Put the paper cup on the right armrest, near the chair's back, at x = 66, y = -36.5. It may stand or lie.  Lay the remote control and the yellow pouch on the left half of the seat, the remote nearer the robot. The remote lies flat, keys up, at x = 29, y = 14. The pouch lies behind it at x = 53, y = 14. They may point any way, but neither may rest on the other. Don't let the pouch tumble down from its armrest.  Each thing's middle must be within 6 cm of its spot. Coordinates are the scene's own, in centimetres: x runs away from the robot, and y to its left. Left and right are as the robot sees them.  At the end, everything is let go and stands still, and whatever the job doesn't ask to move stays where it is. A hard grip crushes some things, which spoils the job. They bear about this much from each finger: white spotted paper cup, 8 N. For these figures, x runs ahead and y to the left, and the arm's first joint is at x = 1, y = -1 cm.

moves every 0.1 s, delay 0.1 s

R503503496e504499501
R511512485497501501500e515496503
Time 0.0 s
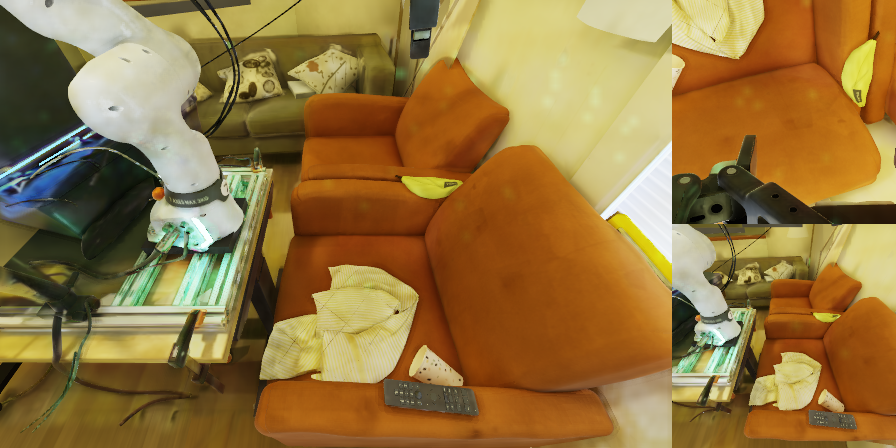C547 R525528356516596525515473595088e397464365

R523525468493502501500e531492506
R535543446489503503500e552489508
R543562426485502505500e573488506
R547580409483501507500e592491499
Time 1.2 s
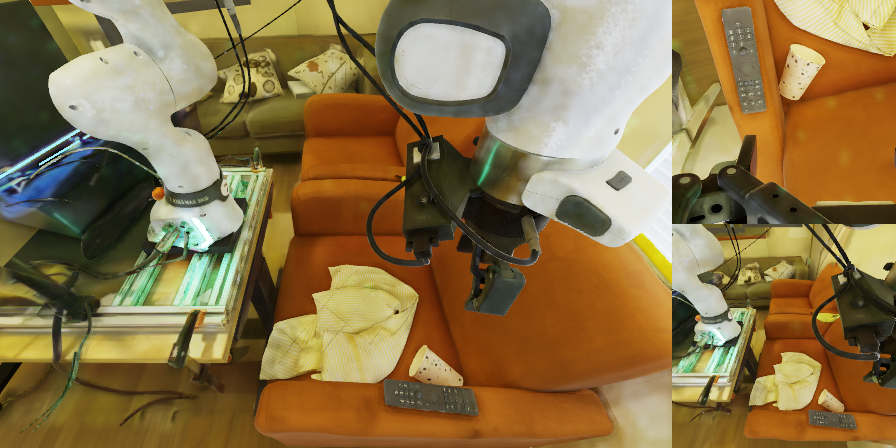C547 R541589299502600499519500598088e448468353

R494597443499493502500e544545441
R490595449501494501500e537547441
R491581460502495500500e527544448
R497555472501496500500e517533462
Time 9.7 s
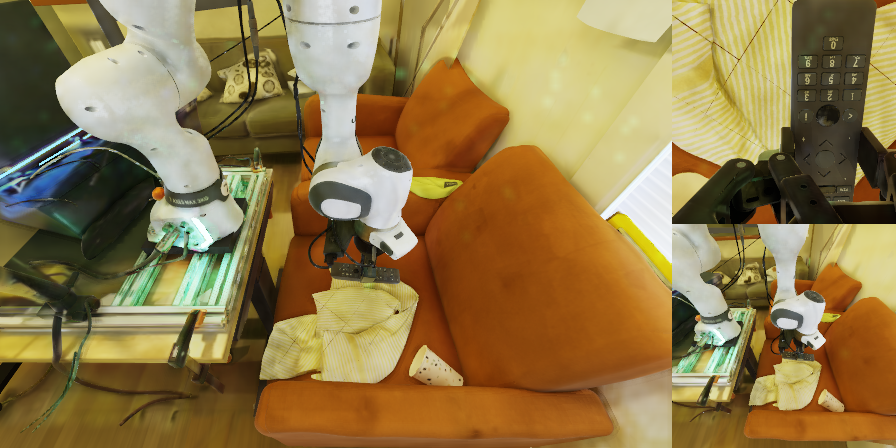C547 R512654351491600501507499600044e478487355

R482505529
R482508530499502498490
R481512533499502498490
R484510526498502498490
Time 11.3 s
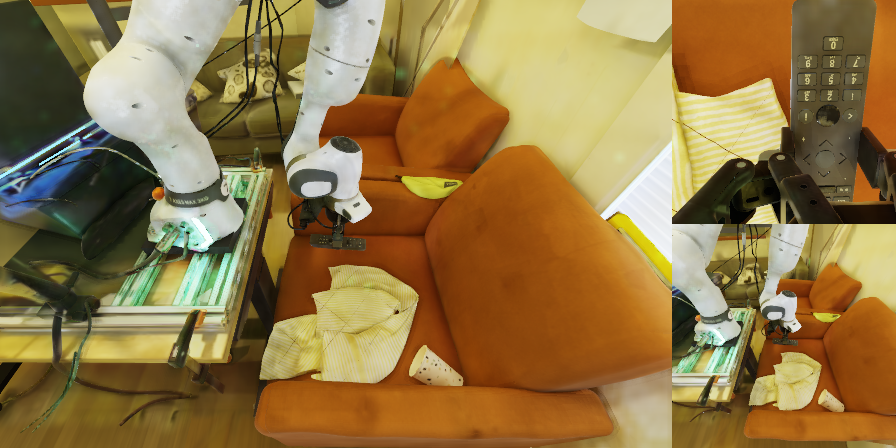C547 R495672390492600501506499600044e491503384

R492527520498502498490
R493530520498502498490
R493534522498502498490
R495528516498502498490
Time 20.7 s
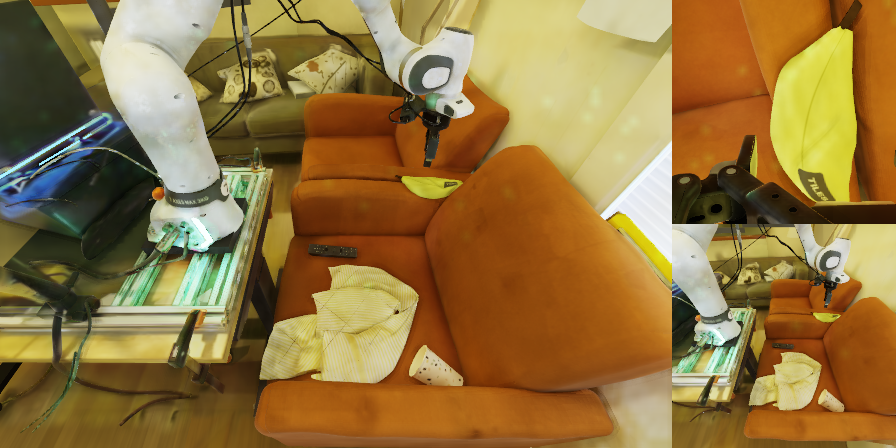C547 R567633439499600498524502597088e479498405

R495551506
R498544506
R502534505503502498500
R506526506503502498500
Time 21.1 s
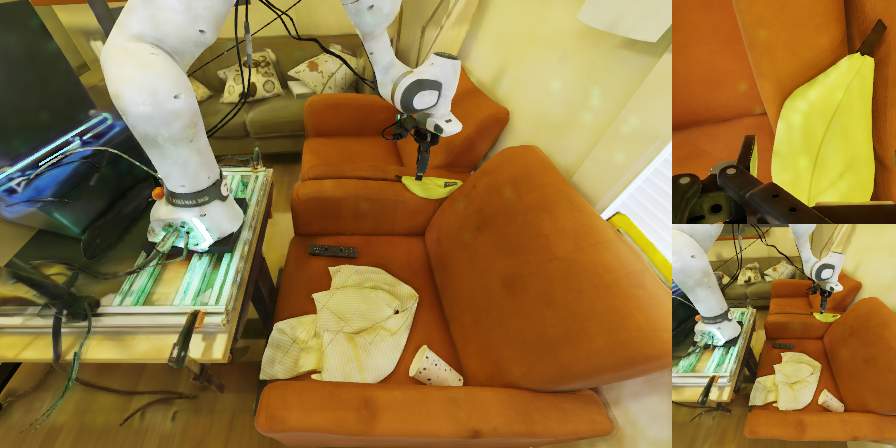C547 R563646440498600497523503597088e482504407

R508521506503502498500
R508520506503502498500
R508520506503502498500
R507520506503502498500
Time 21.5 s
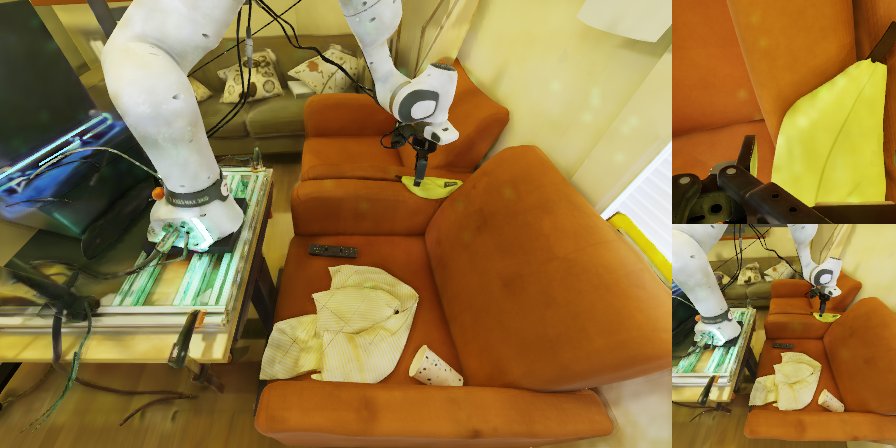C547 R563651439498600497523503597088e484507408

R507519506503502498500
R507517507503502498500
R507516507503502498500
R507515507503502498500
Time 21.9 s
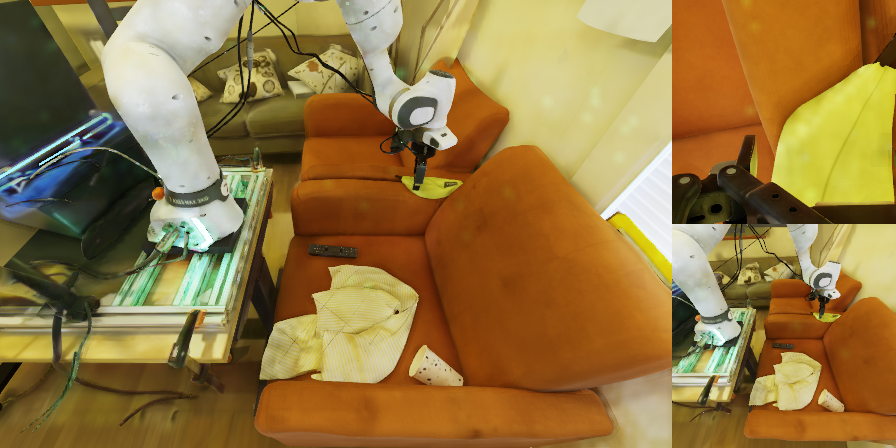C547 R563655439498600497523503597088e485510408

R507514506503502498500
R506511506503502498500
R506509506503502499500
R506507506503502499500
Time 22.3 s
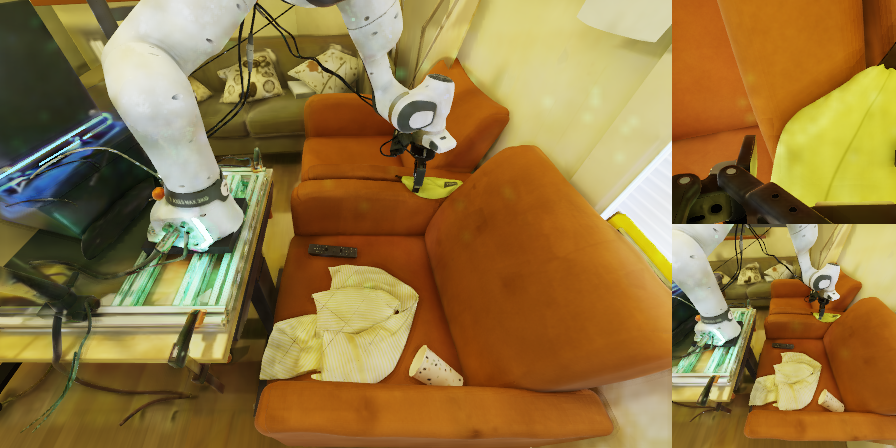C547 R564657440499600497523503597088e486512409

R506506506503502498500
R505505505503502499500
R505505505503502499500
R504505505502502499500
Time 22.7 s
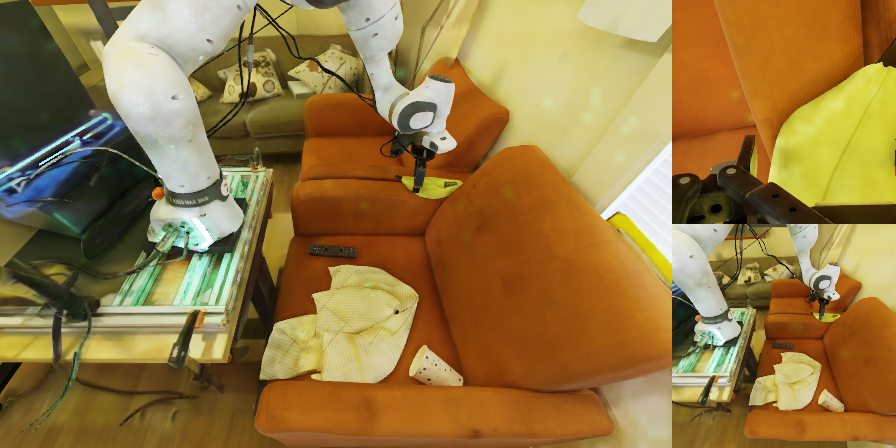C547 R564658440499600498524502597088e486512409

R504504503
R502503502
R501501502
hold
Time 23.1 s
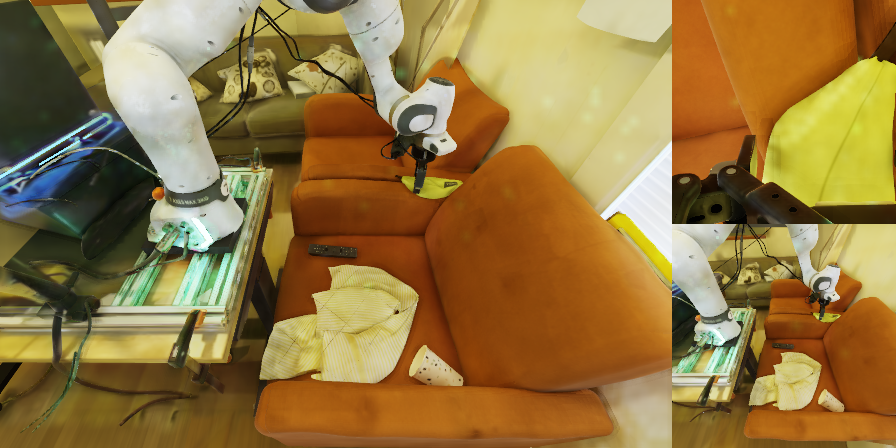C547 R565659441500600499525501597088e487514409

hold
hold
hold
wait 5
R499499499500500500460
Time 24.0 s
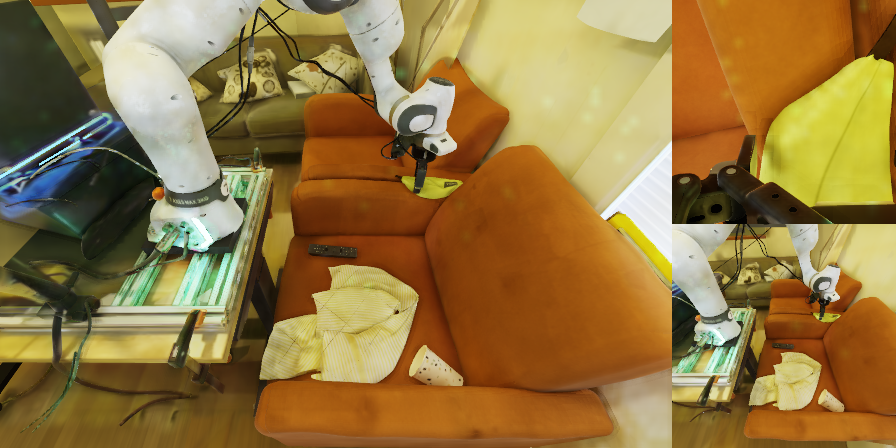C547 R565659441500600500525500597088e487514409

R499499499500500500460
R499499499500500500460
R499499499500500500460
R499499499500500500465
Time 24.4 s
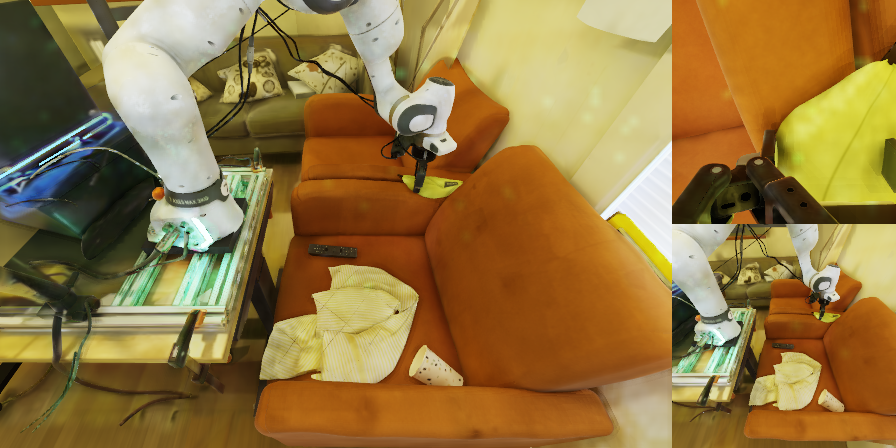C547 R566659441500600500525500597061e487514409

R498501499500500500472
R498501499500500500472
R498501499500500500472
R498501499
R498501499
R498501499
R498501499
R490480496
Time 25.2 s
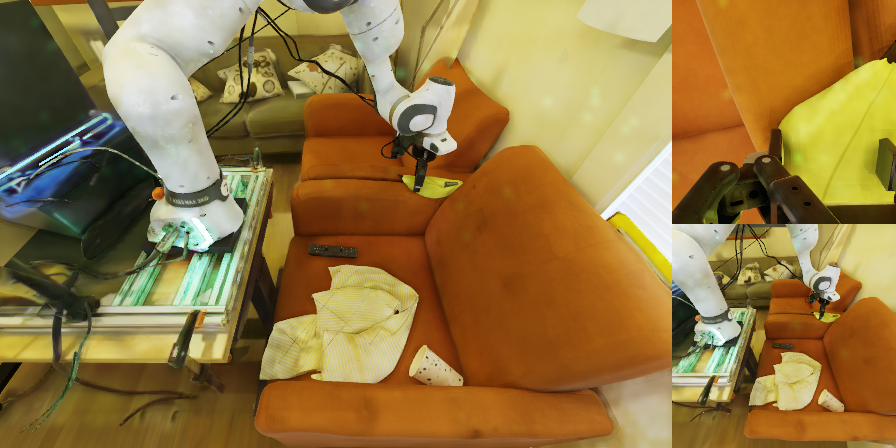C547 R566659441500600500525500597058e486513409

R483460493
R476458482500498499490
R474458472500497497490
R473466465500496495490
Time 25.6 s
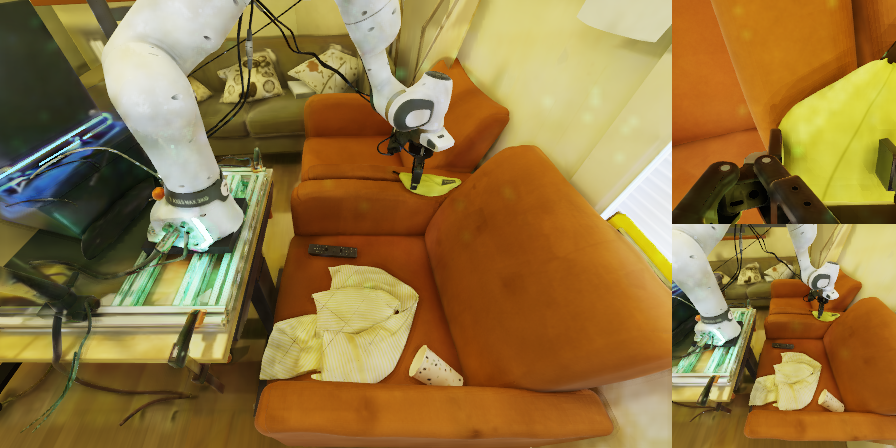C547 R561654439500600500525500597058e484508408

R472478459499496495490
R472487457499495495490
R474492457499495495490
R476496457500495494490
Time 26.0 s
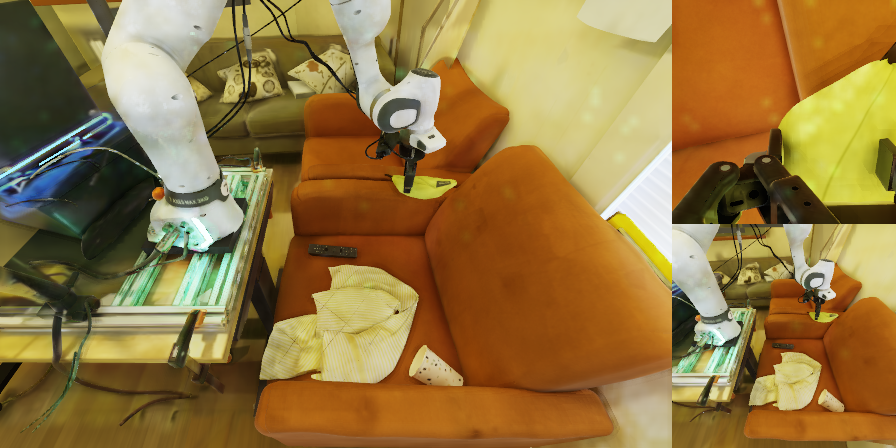C547 R553650428504600499523500597058e480498404

R478499457500494494490
R480500460500494494490
R482507465501494494490
R485514471501494495490
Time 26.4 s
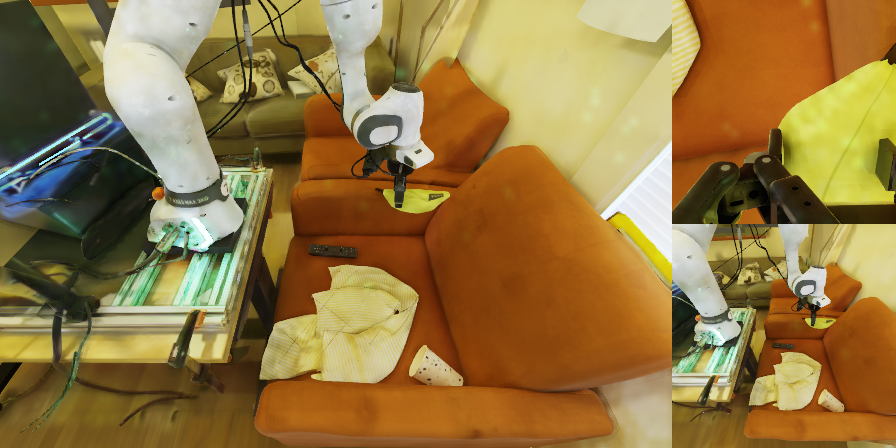C547 R544653414509600498520500598058e480495400

R487519476501494495490
R493528483501495497490
R498537489502496498490
R502543494502497498490
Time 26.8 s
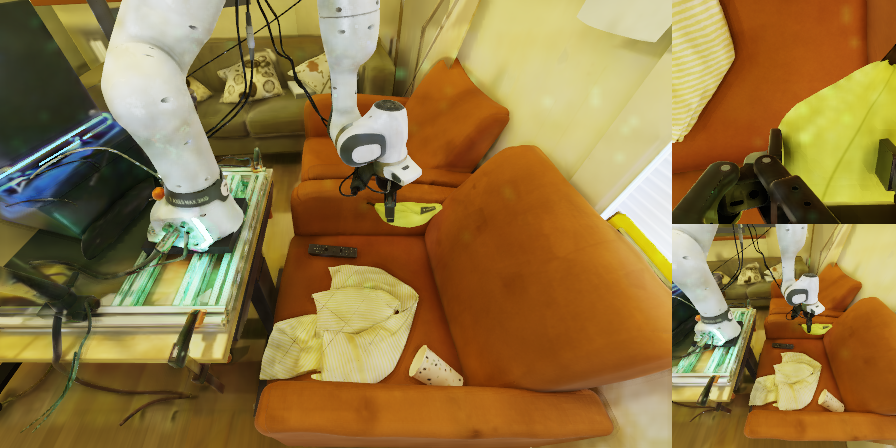C547 R538659405512599498518500598058e483498397

R506548498502497498490
R511551501502497498490
R514552505502497498490
R516554508502497498490
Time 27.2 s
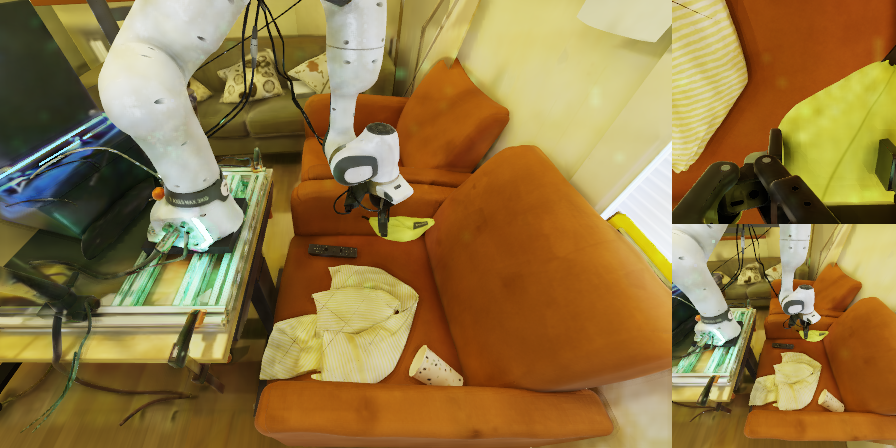C547 R534672401512599497517500598058e489508397

R517555509502497498490
R518548510503497498490
R518546510503497498490
R518541510503498498490
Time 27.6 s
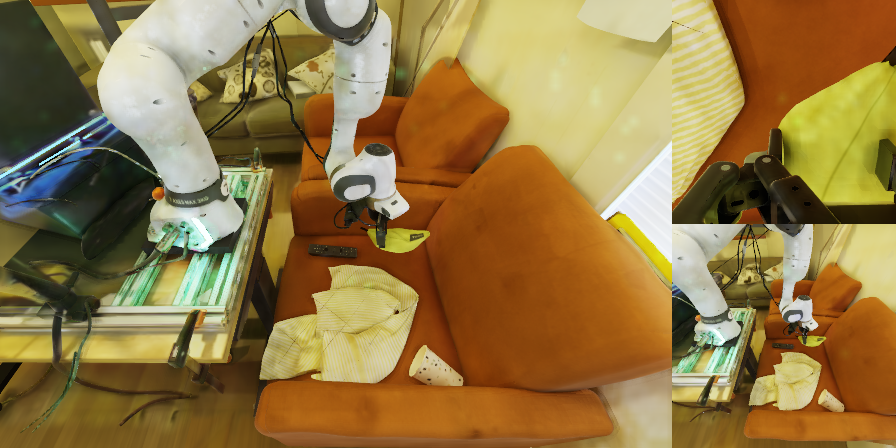C547 R534685401512599497517501599058e494520398

R518537509503498498490
R517533510503498498490
R516524510503498498490
R516520510503498498490
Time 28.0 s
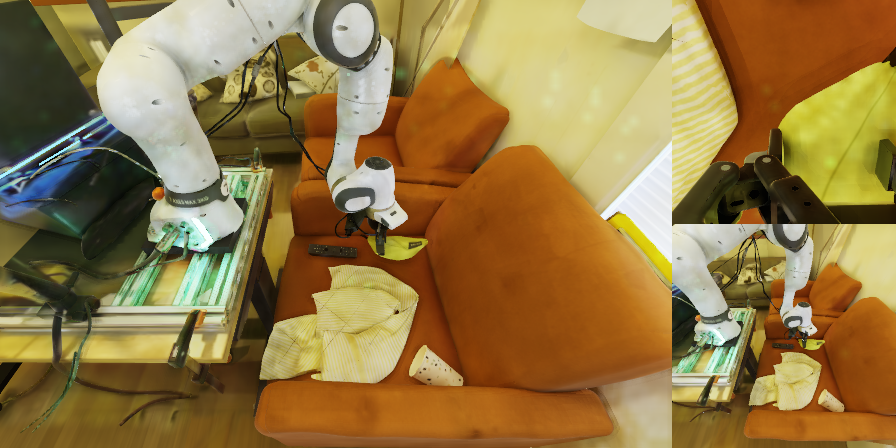C547 R534695401512599497517501599058e496530399

R515517510503498498490
R515516510503498498490
R514513509503498498490
R514512509503498498490
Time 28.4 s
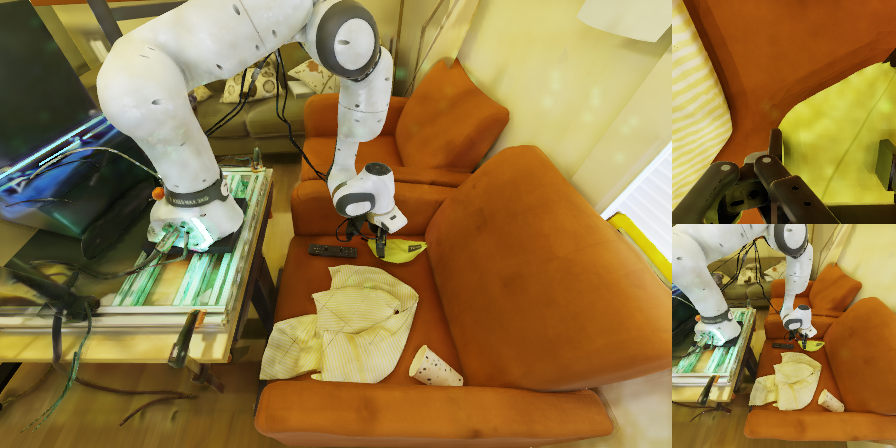C547 R535699401512599497516501599058e496534399

R513512509503498498490
R513513509503498498490
R513514509503498498490
R513512509503498498490
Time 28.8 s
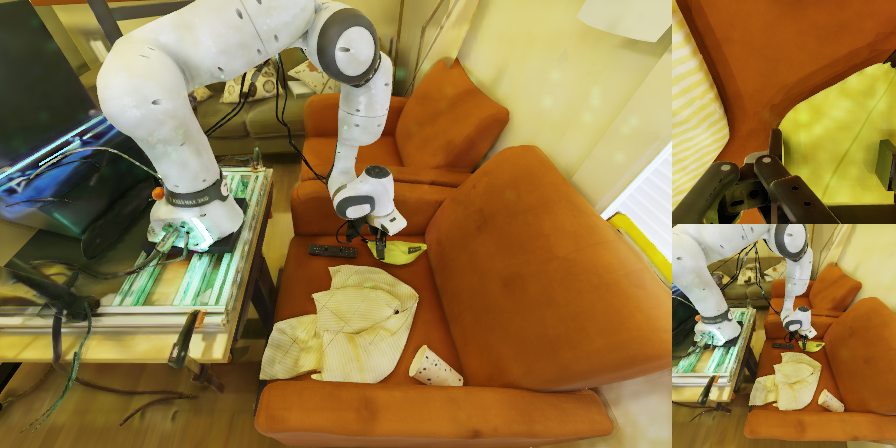C547 R535701401512599497516501599058e497537399

R513509509503498498490
R513506509503498498490
R512504509503498499490
R510503507503499499490
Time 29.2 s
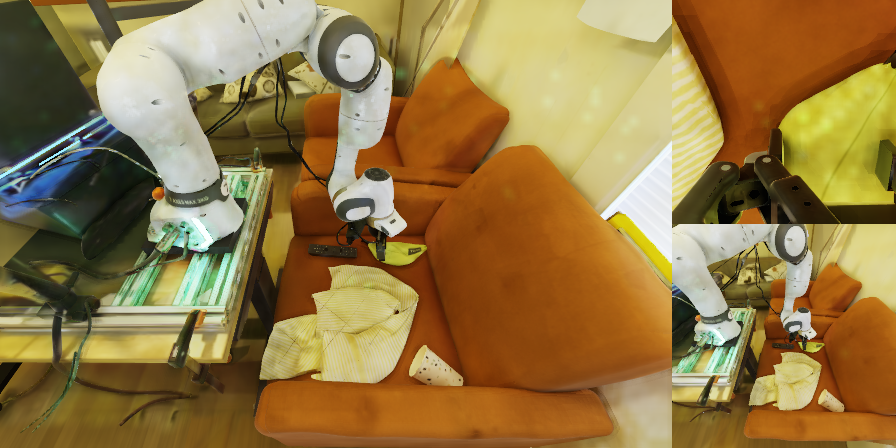C547 R536703402513599498516500599058e497539399

R507503504
R503502501
hold
hold
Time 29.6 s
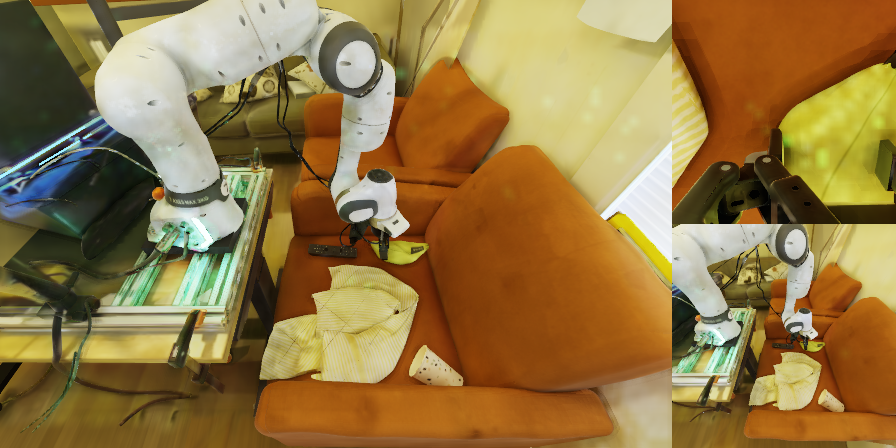C547 R538704403514599500515498599057e498540396

hold
hold
hold
R499500501500500500530
R499499501500500500530
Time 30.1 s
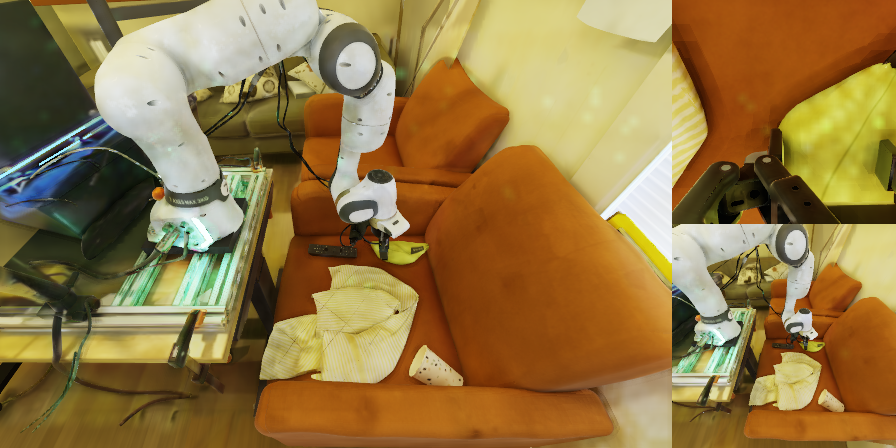C547 R538704403514599500515498599057e498540396

R499499501500500500530
R499499500499500500522
R498499499499500500513
R498499499
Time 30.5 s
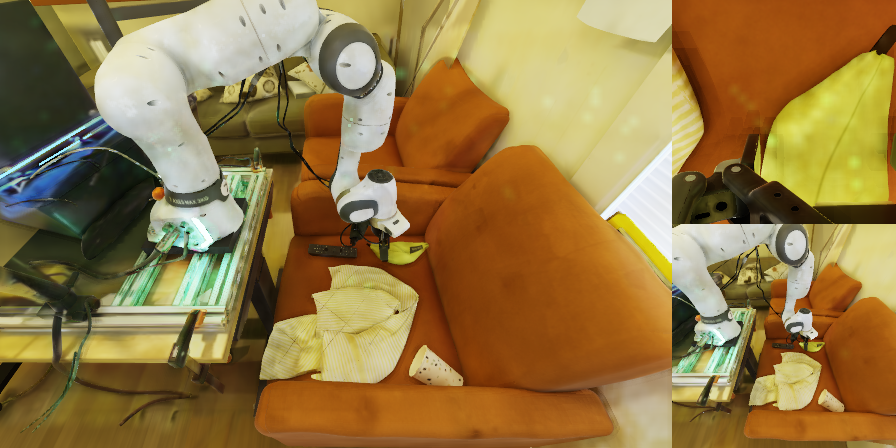C547 R539704403514599500515497599086e498540396

R498478498
R498456498
R498434494
R497418490
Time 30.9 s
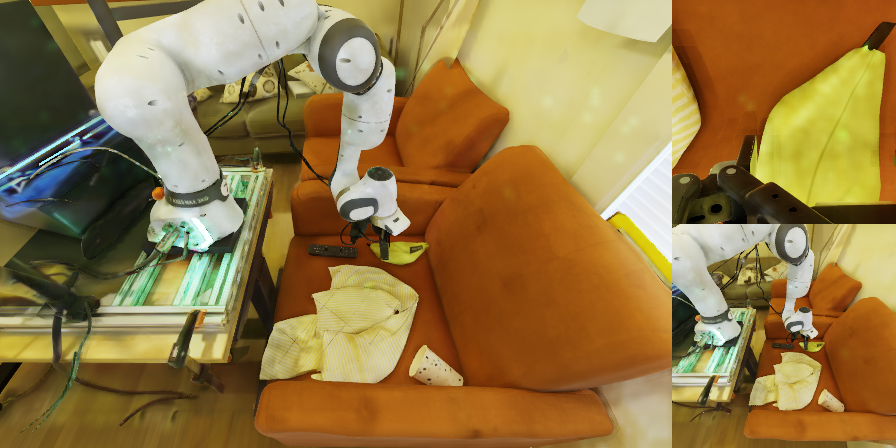C547 R539700404515599501514497599088e497536396

R497416475498502503500
R495419462496504505500
R494438451495506507500
R494454447494507507500
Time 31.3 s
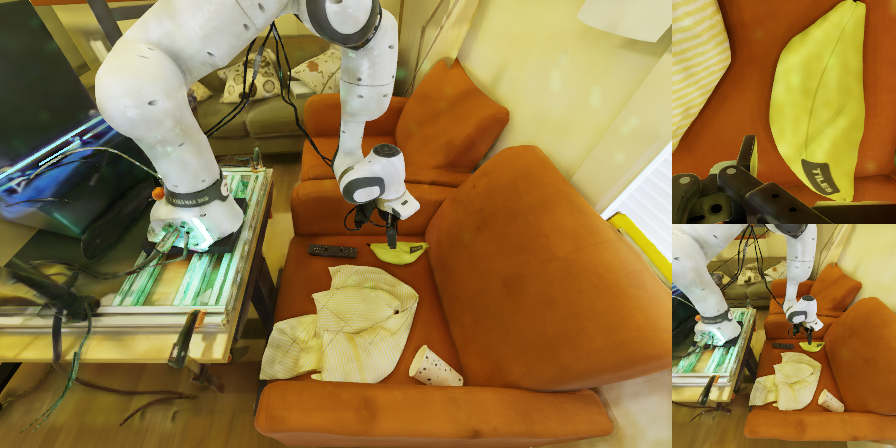C547 R543680399516599499516499599088e495519395

R494468447494508507500
R495480448494508507500
R497486450494508507500
R499489451495508507500
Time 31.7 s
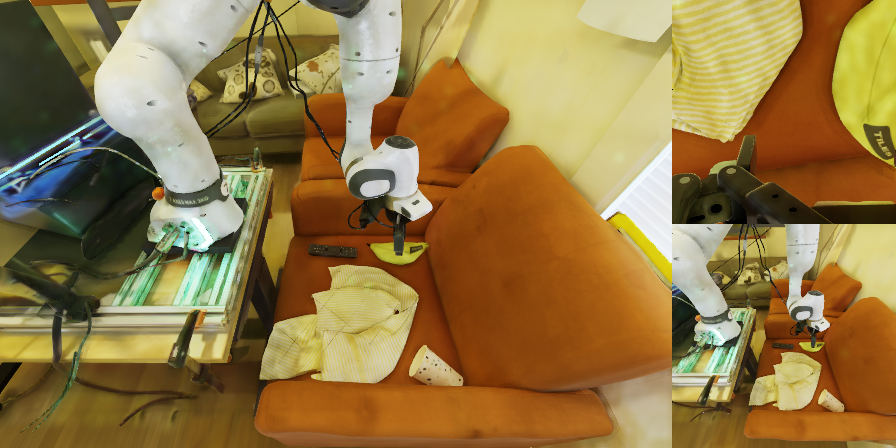C547 R544672384512599491522506597088e492510391

R502490451495509506500
R505491451495509506500
R507491452496509505500
R508492452496509505500
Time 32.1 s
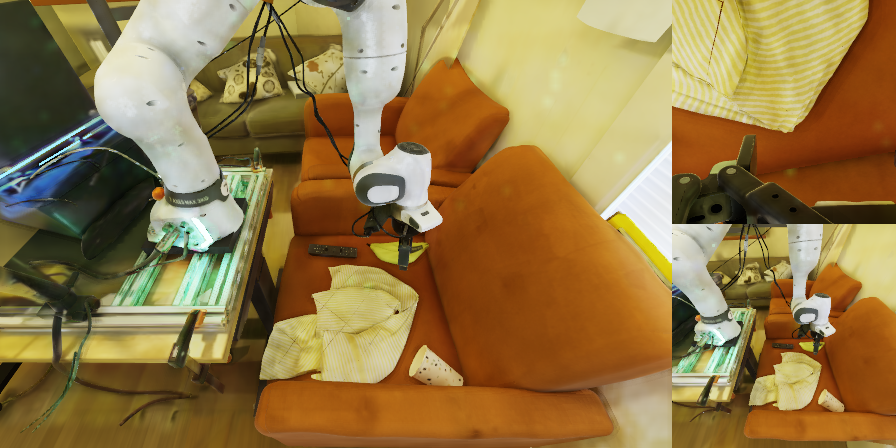C547 R545670369506599484529513595088e492509389

R508493452496509505500
R508495452496509506500
R508496452496508505500
R509498452496508505500
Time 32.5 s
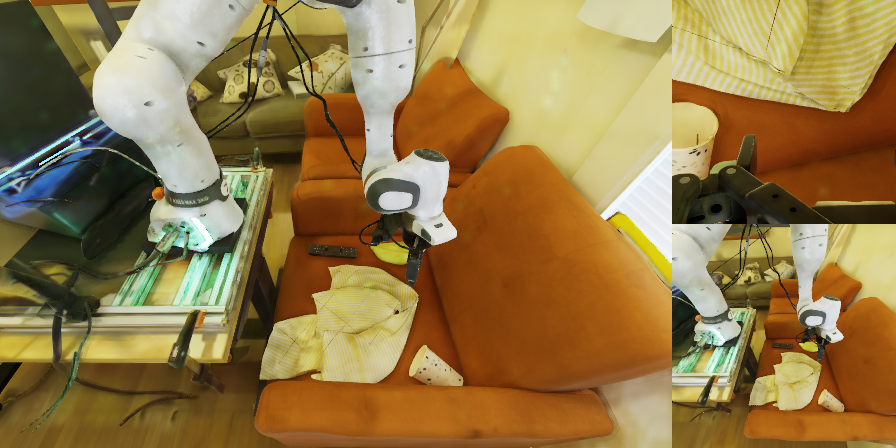C547 R548668354502598479536519592088e493509386

R509500452495508505500
R509503451495508505500
R510505451495508505500
R511507452495509505500
